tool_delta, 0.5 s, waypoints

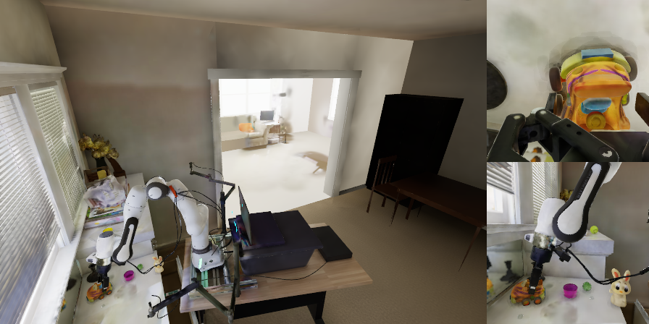R -839 1183 972, -19 96 -19, 70 -1 -72, 88. Camera 1011, 0 37 93, 100 0 0

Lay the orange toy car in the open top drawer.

R503501499500501500499
